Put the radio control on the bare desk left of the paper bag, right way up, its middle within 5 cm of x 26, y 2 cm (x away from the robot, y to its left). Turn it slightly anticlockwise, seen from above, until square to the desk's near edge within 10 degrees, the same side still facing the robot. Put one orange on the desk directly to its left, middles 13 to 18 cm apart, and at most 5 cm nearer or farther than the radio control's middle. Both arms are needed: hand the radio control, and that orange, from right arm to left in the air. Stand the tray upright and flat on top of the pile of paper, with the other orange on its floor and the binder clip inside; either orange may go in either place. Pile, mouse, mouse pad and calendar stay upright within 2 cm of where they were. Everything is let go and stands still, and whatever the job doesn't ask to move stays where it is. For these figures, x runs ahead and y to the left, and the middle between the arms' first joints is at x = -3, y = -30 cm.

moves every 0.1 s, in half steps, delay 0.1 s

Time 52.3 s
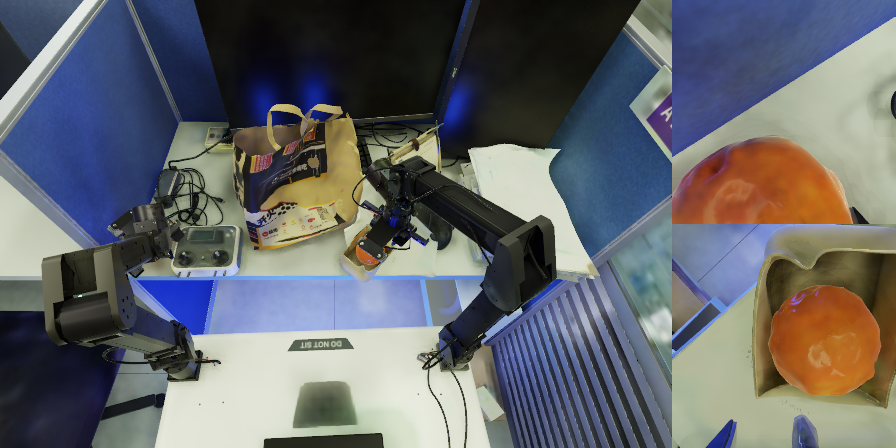C556 R538682357501600503426499568026 L382706366445575537557502582083

R518508485493502491500 L499506490
R518508485493502491500 L508490485
R517508488493502493500 L519476477
R511506492495500495500 L529458472
R505504495 L528458468
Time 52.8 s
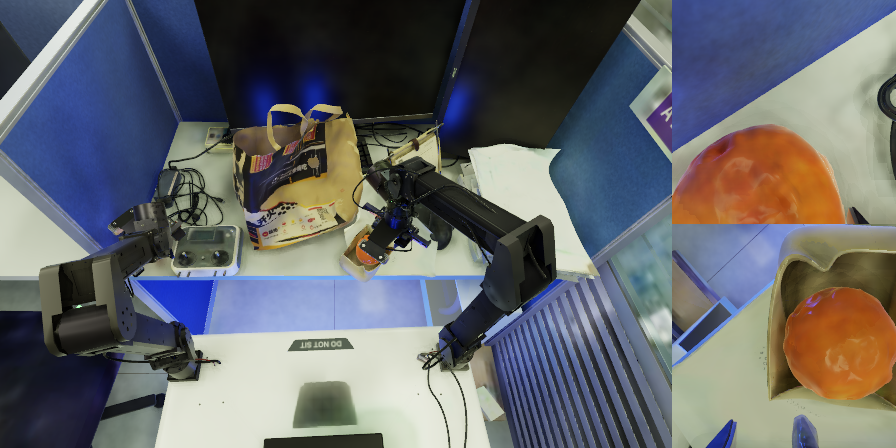C556 R540682356504600501427502568026 L385701364445575538558502581083

R503504496 L518474471494496501500
R504502497 L514482472494496501500
R504502497 L515480474494498501500
R504502497 L515476478
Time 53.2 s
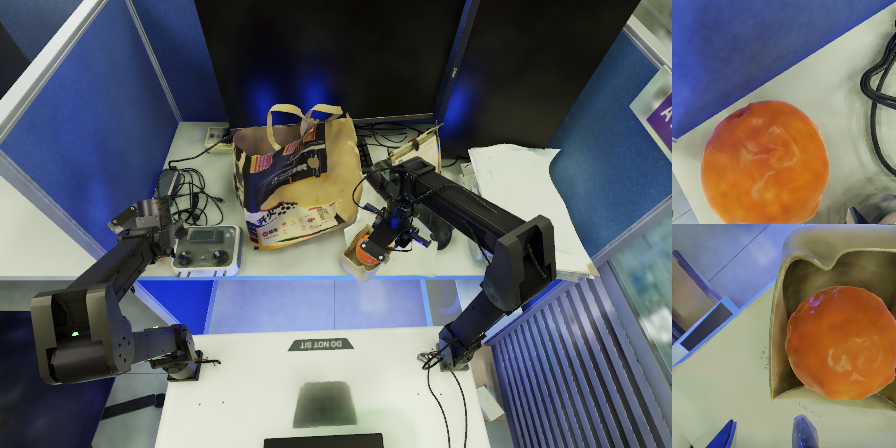C556 R540683356504600501427502568026 L389695361446575537558502581083

R504502497 L511482478494496503500
R504502497 L506492481494496503500
L504494483494496503500
L504492485
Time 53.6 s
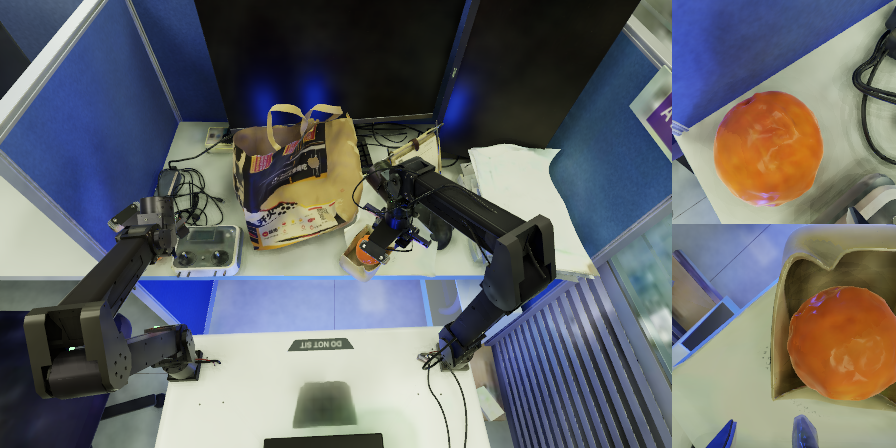C556 R540683356505600500427503568026 L391692359445575537558502581083

L504490485
L504490483
L504490483
L502494486
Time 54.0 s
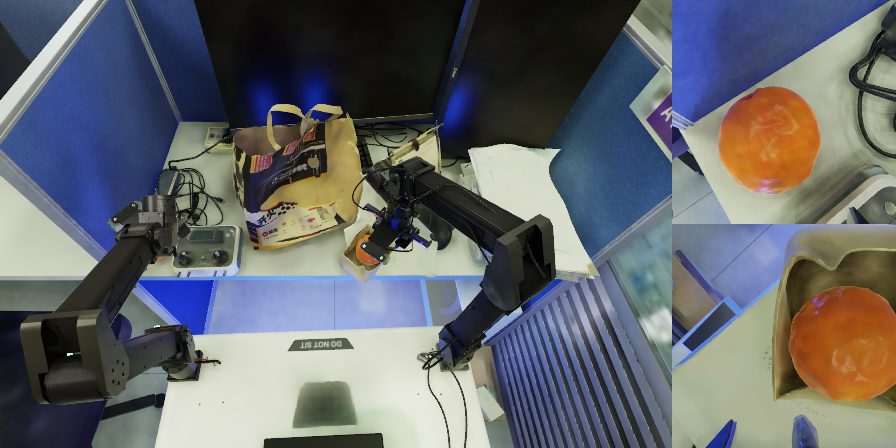C556 R540683356505600500427503568026 L393689358445575537558502581083

L498498488
L497502490
L495500493
L495500493
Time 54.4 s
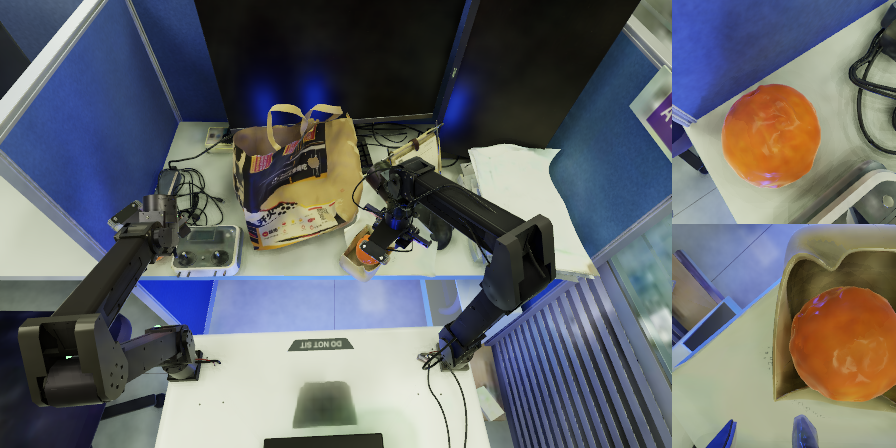C556 R540683356505600500427503568026 L393689358445575537558503582083

L497502490
L497504490
L497504490
L495504491
L495504491
L495504491
L497504490
L497504490
L497504492
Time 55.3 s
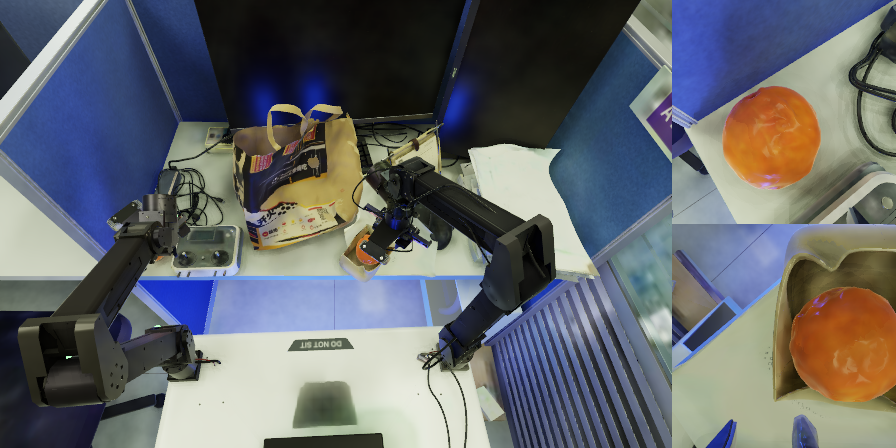C556 R540683356505600500427503568026 L393689358445575536557503582083

L497504492
L497502492
L497504492
L497504492
L499504492
L499504492
L497502492
L497504492
L497502492
L497502494
L497504492
L497504492
R498526502 L499502494
R496552503 L499502494
R495562505 L499502494
R493558509 L497502494
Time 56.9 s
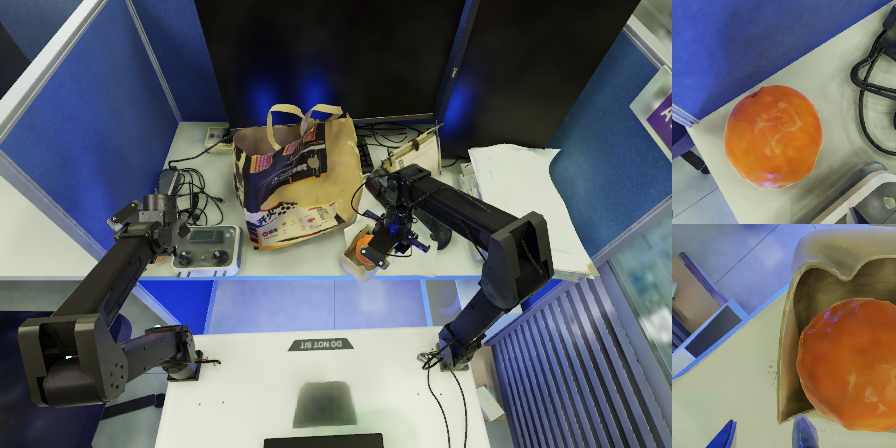C556 R541691355506600498427506568026 L393689358445575536557503582083

R493552509 L497502494
R495550509 L497502494
R495546509 L497502494
R495544509 L497502496
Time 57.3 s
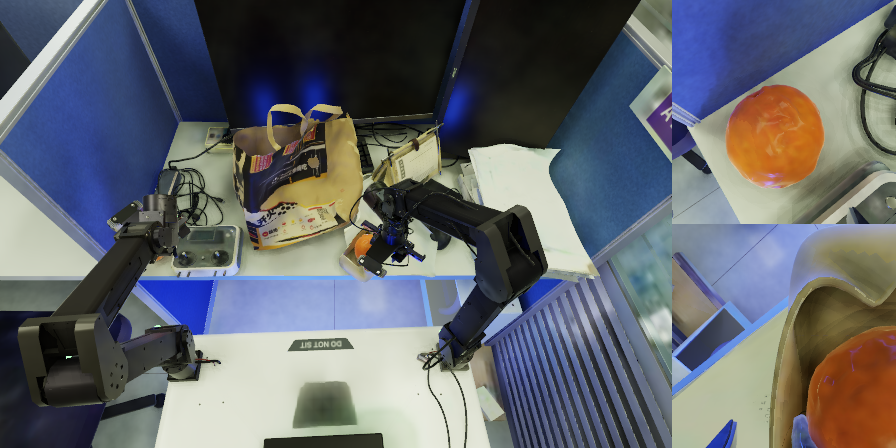C556 R541700355506600498427506568026 L393689358444575536557504582083

R495526509503500504474 L499502496
R495516507502500502474 L499502496
R502514500498500498487 L499502496
R506516497497500496490 L497502496
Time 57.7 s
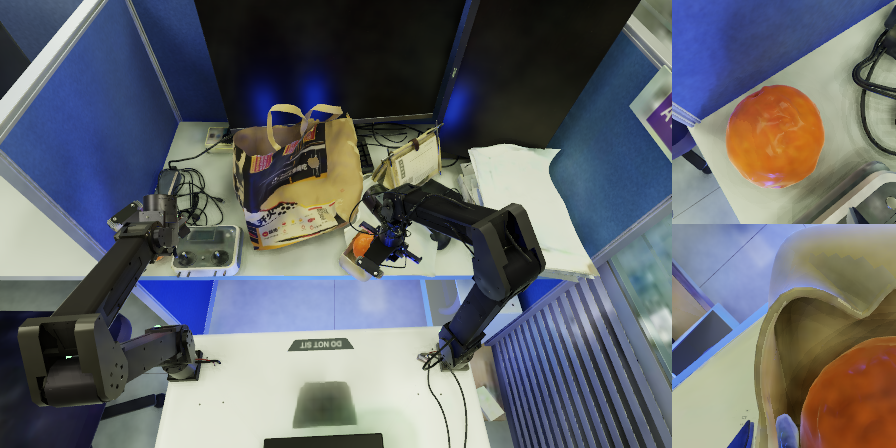C556 R539701356503600501427502568011 L393689358444575536557504582083

R506516497498500498490 L497502496
R506516497498500498490 L499502496
R504510499504500503490 L497502496
R504502499510500511490 L497502496
R504492499517500520490 L499502496
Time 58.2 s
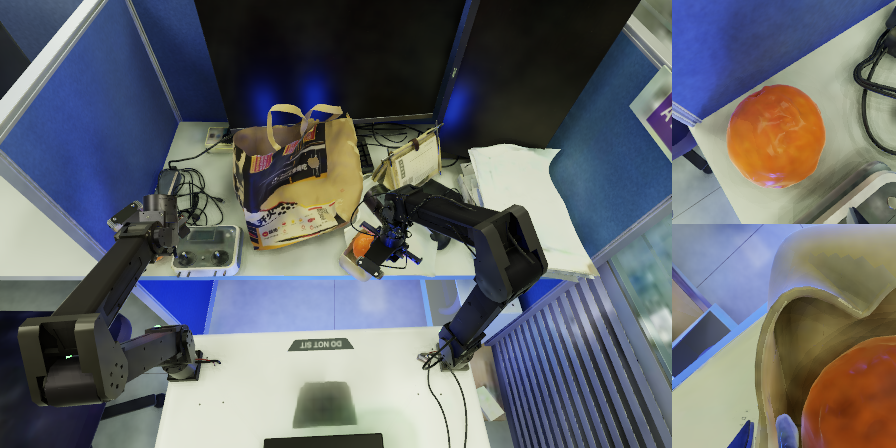C556 R539702356500600504427497568011 L393689358444575535557504582083

R502482500522500525490
R499472504526500531490
R487462510529498536490
R486454516531498536490
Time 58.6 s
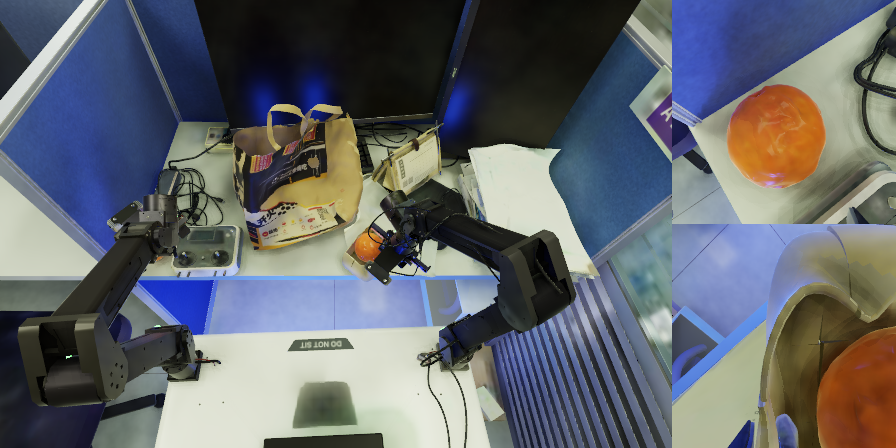C556 R542700354485598517430478568011 L393689357444575535557504582083

R488448516531500534490
R504422518524508527490
R521396521517514520490
R535382522512520513490
